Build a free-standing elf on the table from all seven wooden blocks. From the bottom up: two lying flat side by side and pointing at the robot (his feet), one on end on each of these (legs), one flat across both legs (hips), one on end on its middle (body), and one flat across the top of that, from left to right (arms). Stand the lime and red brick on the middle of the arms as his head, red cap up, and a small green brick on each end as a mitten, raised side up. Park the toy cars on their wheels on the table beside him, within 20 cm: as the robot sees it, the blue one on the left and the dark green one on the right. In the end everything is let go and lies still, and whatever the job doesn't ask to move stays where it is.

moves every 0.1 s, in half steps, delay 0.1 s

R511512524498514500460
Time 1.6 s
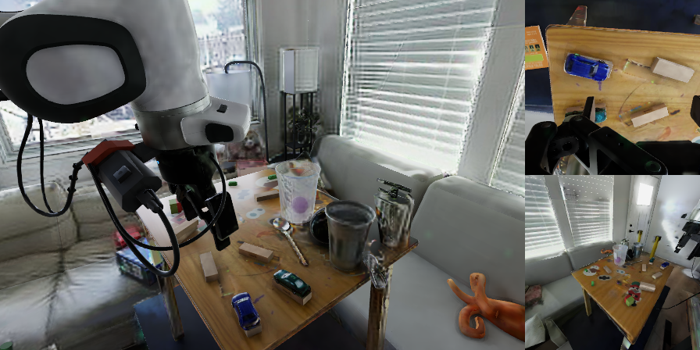C523 R475568346505598519436489576088e365504278

R523524550496526501460
R527526558496528501464
R528532566495536503475
R530532563493542504485
R534528562493550506500
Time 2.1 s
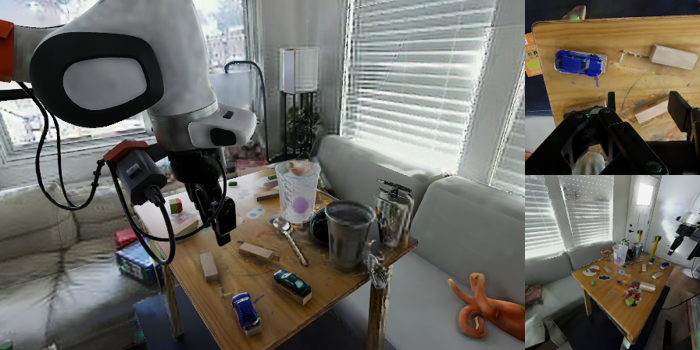C523 R478572354507599515447491584051e369501282

R538524563493554506500
R542522563495556505500
R544522564495556505500
R544524564495554507500
R542526565495554507500
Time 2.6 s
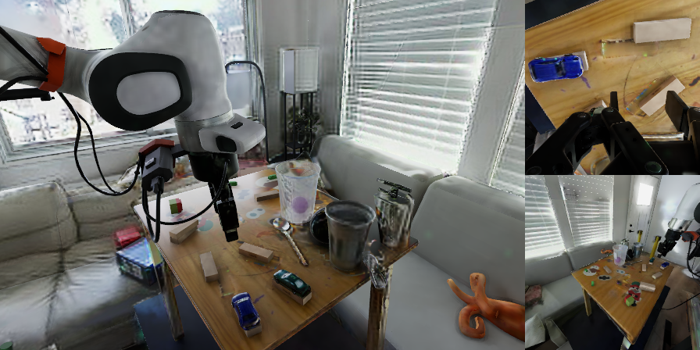C523 R482578364509599509476494597049e377496293

R543526567495556507500
R543528567496556509500
R543530567496556509500
R543534567498554509500
R535524550499540506500
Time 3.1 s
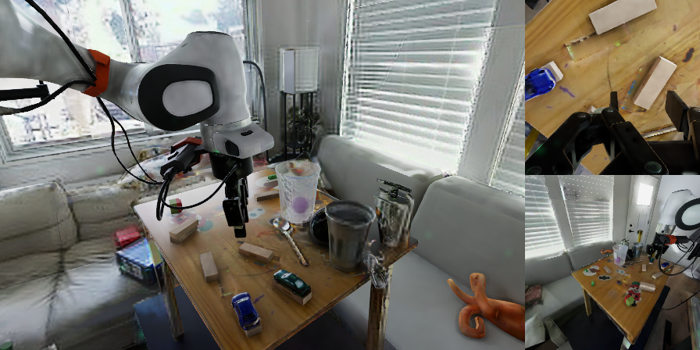C523 R487584375506600502509497600049e387492304

R529526541499536506500
R526526533499534506500
R523526530501534506500
R520518524501526504500
R516518519501522504500
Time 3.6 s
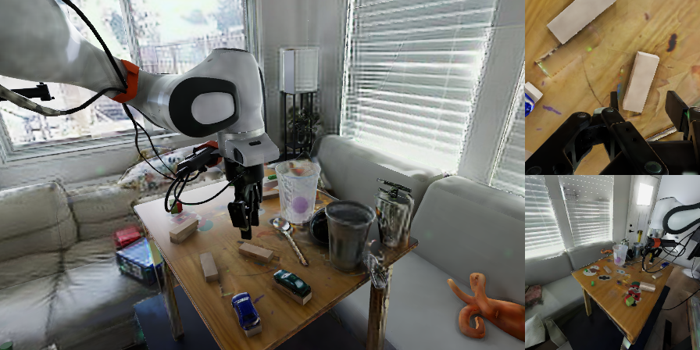C523 R490590381503600500530499595049e396491310

R513516514500520502500
R510516510500520502500
R510516508502520502500
R510516508502518502500
R508518509502518502500
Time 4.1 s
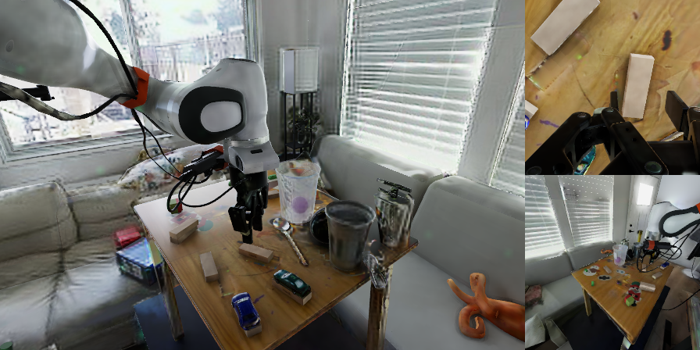C523 R491594382501600499540500592049e399491312

R506516507502516502500
R506512507502512502500
R503506505502508502500
R503502505502506502500
R503500505
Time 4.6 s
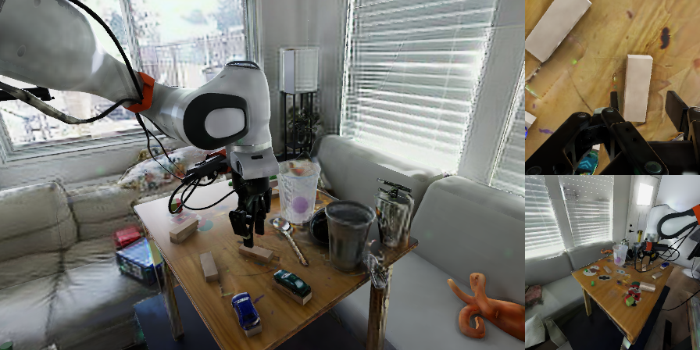C523 R491596382500600499546501589049e401491313

R503498505
R503498505
R503498503
R503498503
R503498503
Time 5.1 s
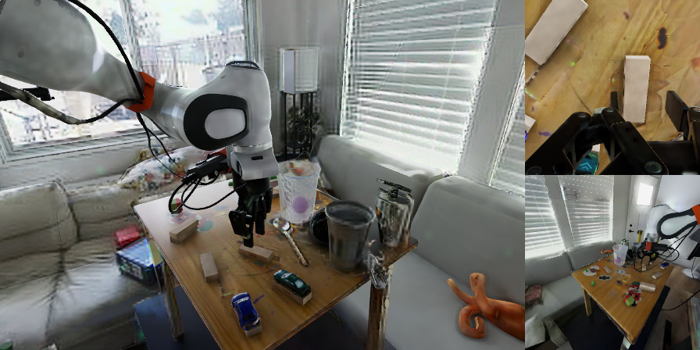C523 R491596383500600500547500588049e401491314

hold
hold
hold
hold
hold
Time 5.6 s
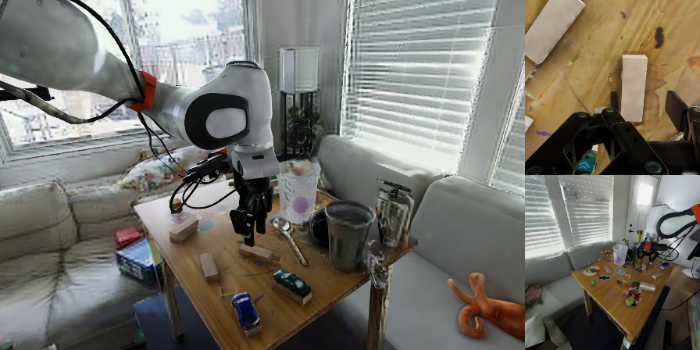C523 R492596383500600500548500588049e401491314

hold
R499514496
R499524494
R498532492
R500534492
R498532490
R497528488
R496524489
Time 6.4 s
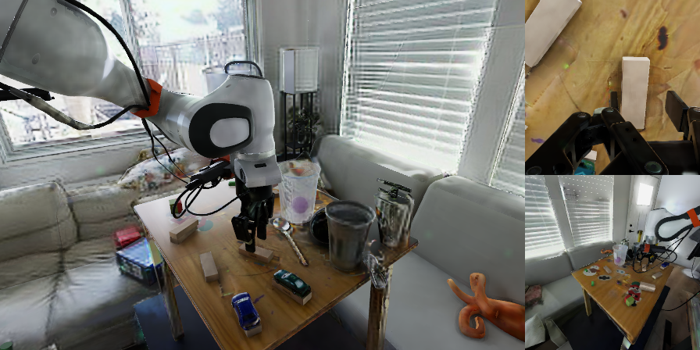C523 R492600383499600500548500588049e403491315

R496524491
R496522491
R496518491
R496512491
R498508492
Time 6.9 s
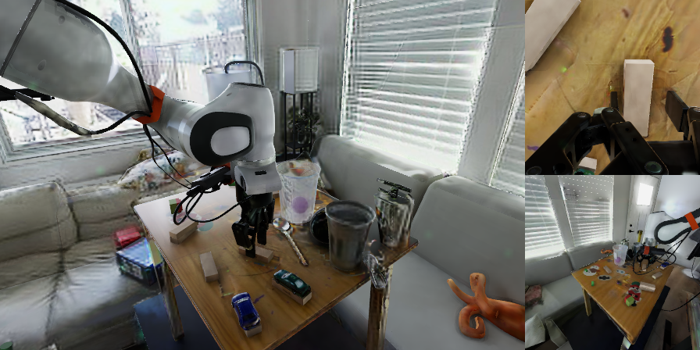C523 R492603383499600500548500588049e404492316

R498506492
R498506492
R498506490
R496506491
R498502492
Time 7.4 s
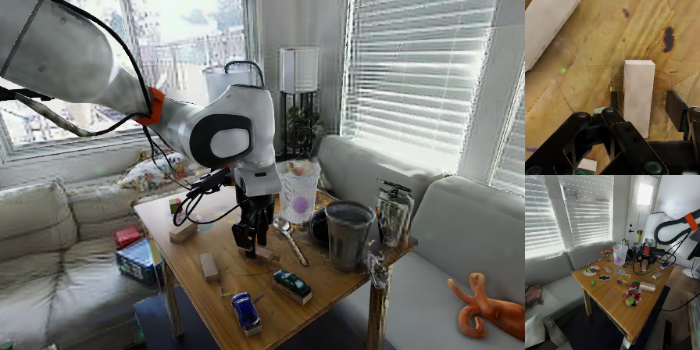C523 R492604383499600500548500588049e404492316

R498500492
R499496494
R501494494
R501494496
R499496496
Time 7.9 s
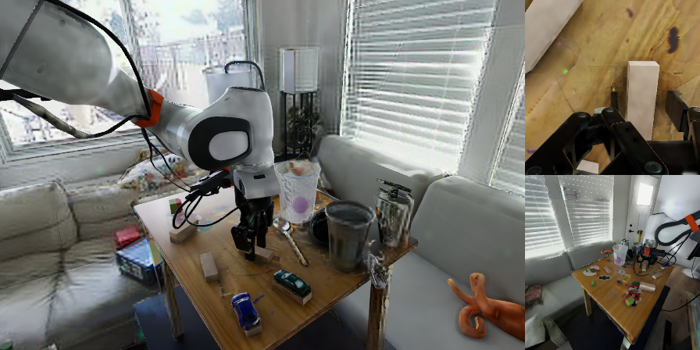C523 R492604382500600500548500588049e404492315

hold
hold
hold
hold
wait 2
R500500502500500500460
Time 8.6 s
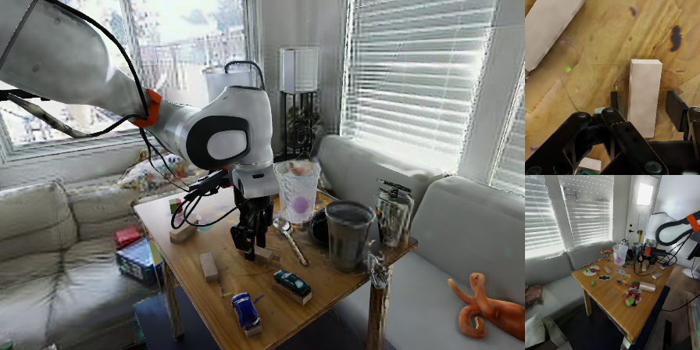C523 R492604382500600500548500588049e403491315

R500500502500500500460
R500500502500500500460
R500500502500500500466
R500500502500500500475
R500500502500500500475
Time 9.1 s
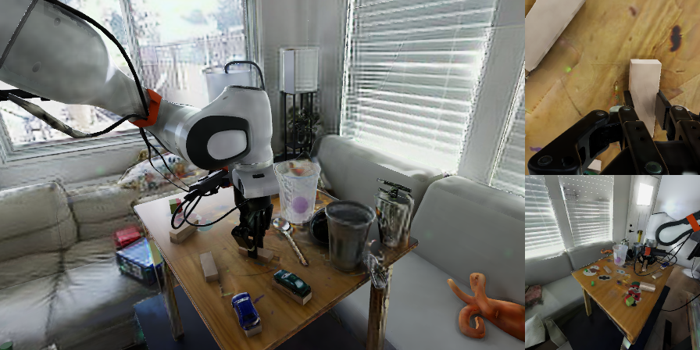C523 R492604382500600500548500588025e403491315

R500500502500500500475
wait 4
R500476502
R500450502
R497442505500484500490
R493440506498468502490
R486450511498454502490
R483462514497446505490
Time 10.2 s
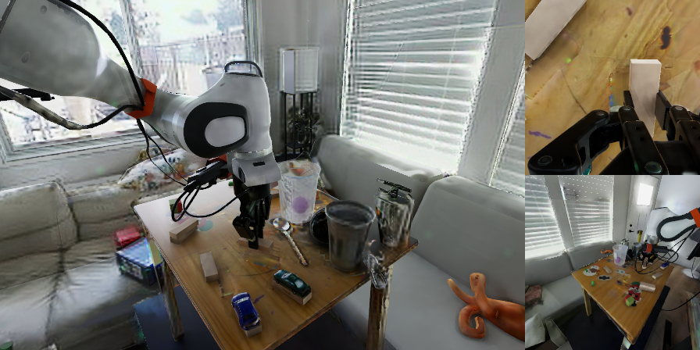C523 R492598383502600501540499592025e401491314

R479472519497442505490
R480478521497442505490
R478482523497442505490
R478482523497442503490
R478484523498440502490
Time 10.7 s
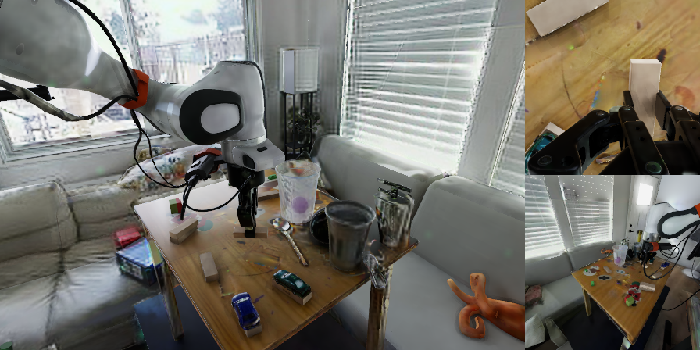C523 R489594388502600501506499600025e400491313

R480486523498440502490
R480488523497440505490
R481490525497442505490
R481492527497442505490
R481494527497440503490
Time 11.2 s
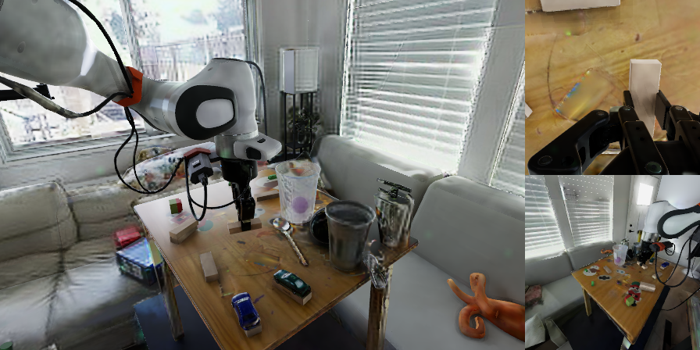C523 R485593392502600501470500595025e400491313

R482498528497440505490
R484502528497440505490
R485506528497440505490
R488512529497440505490
R491524524497458503490
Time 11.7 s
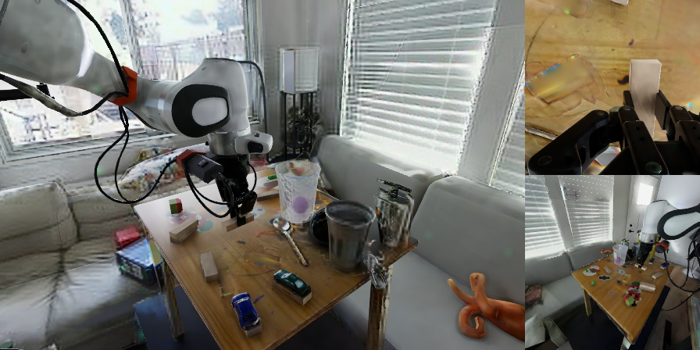C523 R481593397501600501437500578025e401491314

R494534522498476502490
R500540518498488502490
R503540516500494502490
R503536512
R502528510
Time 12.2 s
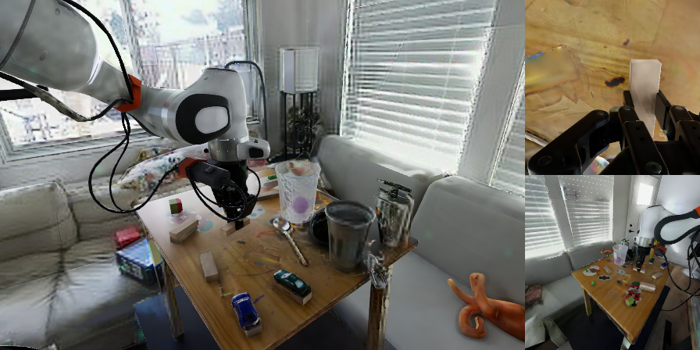C523 R479598400500600500427500569025e403492316

R502524508
R501522506
R503524503
R503526503
R503520503
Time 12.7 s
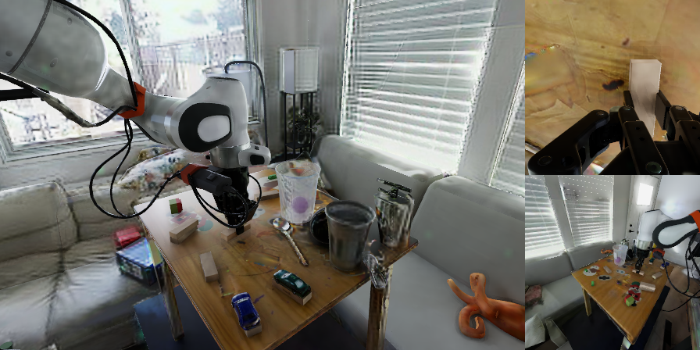C523 R479602400499600500427500569025e405492317

R503514503
R503508503
R503506503
R503506503
R500506502
